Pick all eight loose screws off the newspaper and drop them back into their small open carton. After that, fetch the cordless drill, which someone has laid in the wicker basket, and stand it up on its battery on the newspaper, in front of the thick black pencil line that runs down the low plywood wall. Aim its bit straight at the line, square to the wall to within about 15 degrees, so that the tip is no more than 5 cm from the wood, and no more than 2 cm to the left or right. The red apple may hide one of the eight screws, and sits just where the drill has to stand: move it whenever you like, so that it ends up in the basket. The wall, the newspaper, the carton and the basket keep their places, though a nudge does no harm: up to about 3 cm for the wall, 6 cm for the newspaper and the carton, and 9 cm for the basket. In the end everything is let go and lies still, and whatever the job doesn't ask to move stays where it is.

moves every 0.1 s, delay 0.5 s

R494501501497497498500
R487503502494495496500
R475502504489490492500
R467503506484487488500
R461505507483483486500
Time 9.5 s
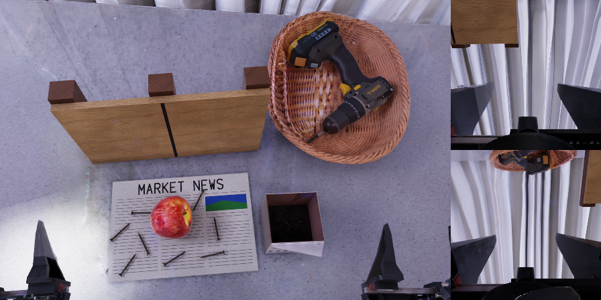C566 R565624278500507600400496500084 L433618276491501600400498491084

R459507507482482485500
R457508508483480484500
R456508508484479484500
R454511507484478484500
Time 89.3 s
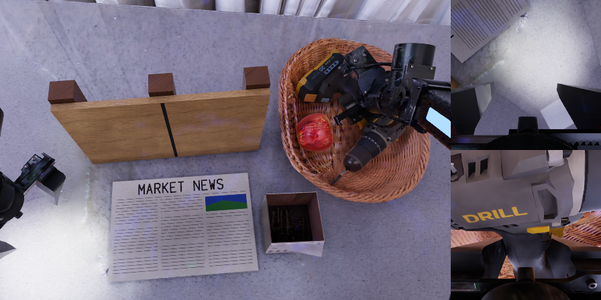C566 R570673357483584551413512451044 L428648282500600493449494414083

R475448490491513526490
R475449490490515525490
R477450489489516524490
R477451487488517524490
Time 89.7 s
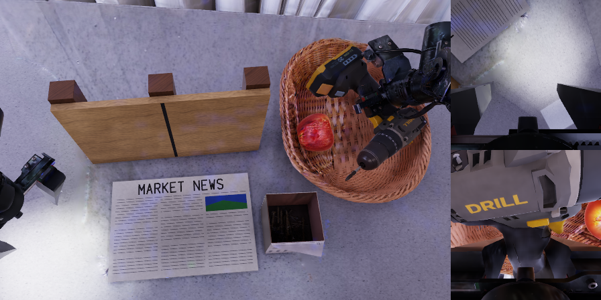C566 R572664353473587540410492457044 L428648282500600493449494414083

R475454485487517524490
R475455483486518523490
R474451483486519523490
R475447482487520523490
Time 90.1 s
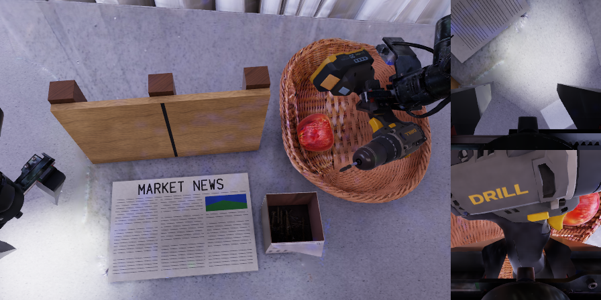C566 R569658344464590526408469477044 L428648282500600493449494414083

R476434485493521522490
R476424487499521522490
R475429491504515519490
R475440494506509517490
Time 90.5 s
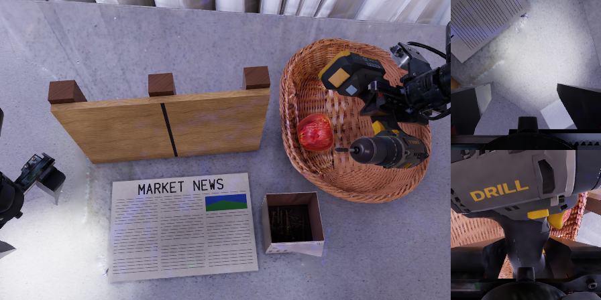C566 R568654336457589513410456505044 L428648282500600493449494414083

R477457499505505515490
R478465503505504514490
R479467505505503514490
R479466506506503514490
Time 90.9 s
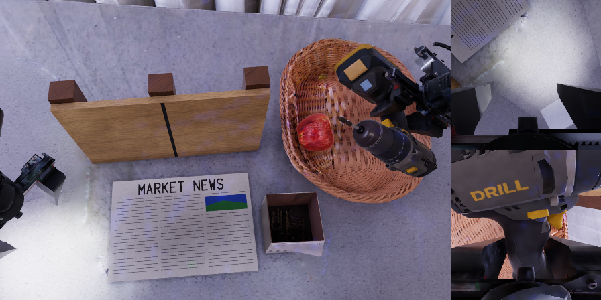C566 R568642328451587512418450529044 L428648282500600493449494414083

R479465506506503513490
R479465506506503513490
R480469506506502513490
R482477505505501512490
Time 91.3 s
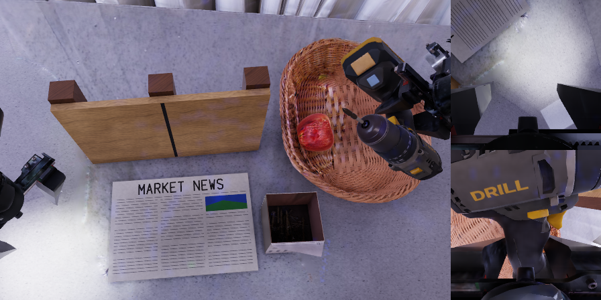C566 R567638326450586514421448532044 L428648282500600493449494414083

R486486503503500509490
R491492502502500506490
R495494502501500505490
R497496502501500503490
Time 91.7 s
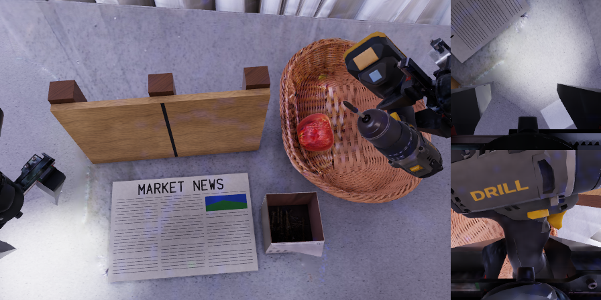C566 R566634326449584517423446534044 L428648282500600493449494414083

R497497501
hold
hold
hold
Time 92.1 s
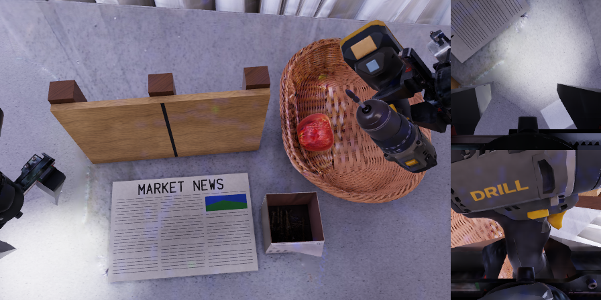C566 R562630327443580519427440533044 L428648282500600493449494414083

hold
hold
hold
hold
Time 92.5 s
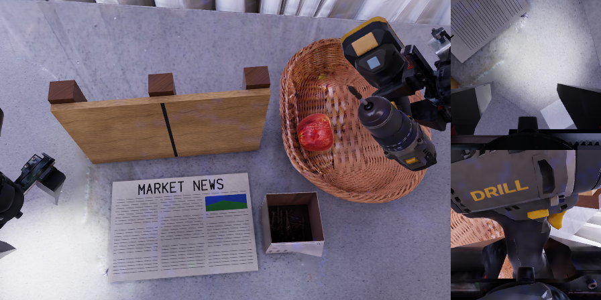C566 R562629327441579520428438532044 L428648282500600493449494414083

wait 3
R498495498
R495491497500502501490
R487484492500504502490
R480479489501506503490
R469474484499508505490
R462472481498510507490
R456474478494511510490
R453476477492512511490
R454483477488512512490
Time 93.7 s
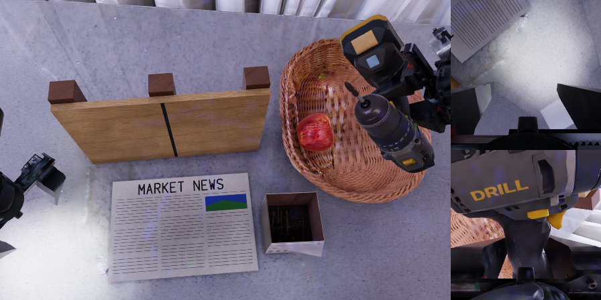C566 R559626325442578521430438535044 L428648282500600493449494414083

R456487478486512512490
R459492481484511512490
R462495483483510512490
R464498485482509512490
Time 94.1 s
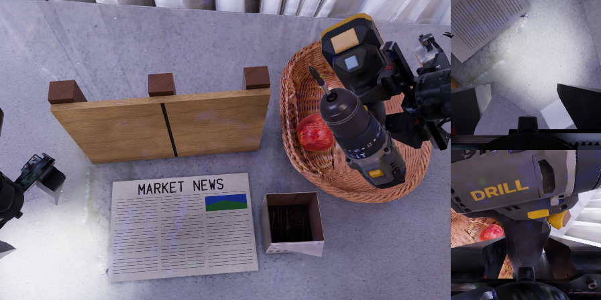C566 R544616315437574523440435547044 L428648282500600493449494414083

R465499486481508511490
R466501487481507510490
R466503486481507510490
R467505486481506510490
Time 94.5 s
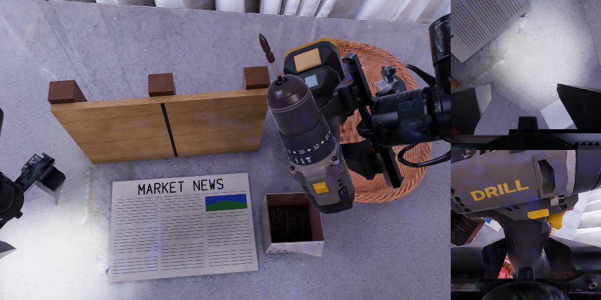C566 R526612303429569516457441568044 L428648282500600493449494414083

R468506487480505510490
R469508488480504510490
R469510488480504510490
R469515488479503510490
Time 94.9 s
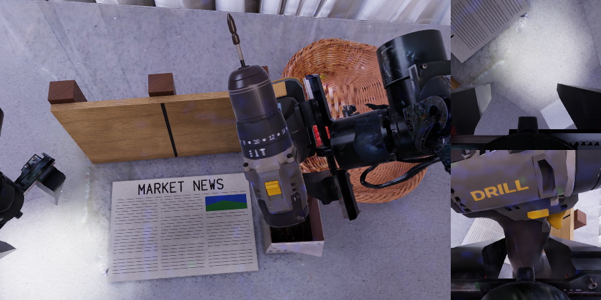C566 R513613294423563503471459586044 L428648282500600493449494414083

R468518488479503510490
R468521488479502509490
R468522487479501509490
R469526487484501509490
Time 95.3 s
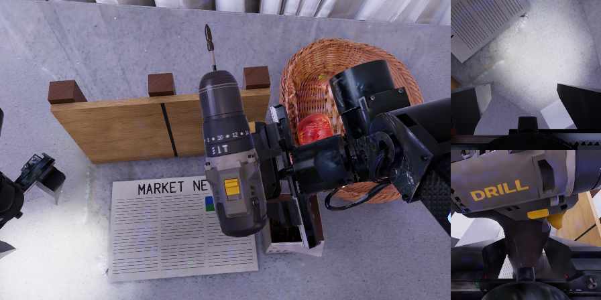C566 R500618285416553490481488597044 L428648282500600493449494414083

R471529488489501508490
R475529492497500506490
R478527495502500505490
R483523499505500504490
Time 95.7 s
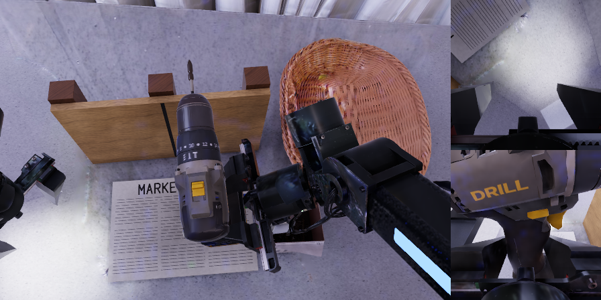C566 R491626278412543480484514598044 L428648282500600493449494414083

R487522503506501504490
R492517507507502503490
R494513508507502502490
R495507509508501502490
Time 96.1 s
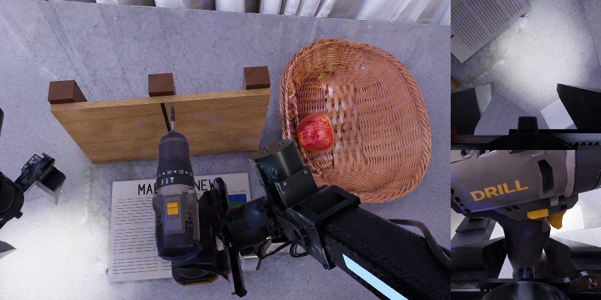C566 R482639271410535473484531594044 L428648282500600493449494414083

R496504510508502502490
R497502509507502501490
R497501509507502501490
R498502509507502501490
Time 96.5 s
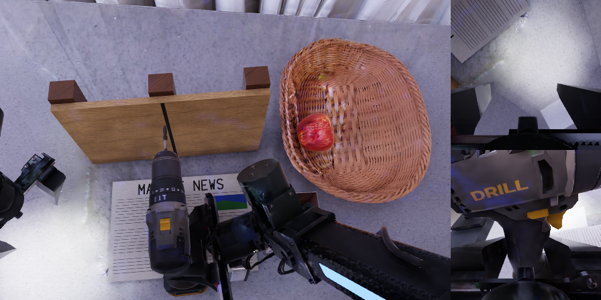C566 R479648268410533472483533593044 L428648282500600493449494414083

R498502509507502501490
R498502508506502501490
R499502506504501500490
R500502503
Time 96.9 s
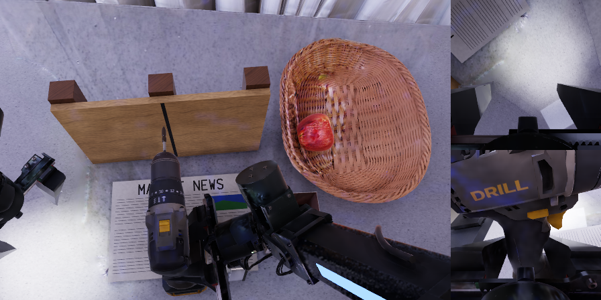C566 R478648268410533472483532593044 L428648282500600493449494414083

R500501502
hold
hold
hold
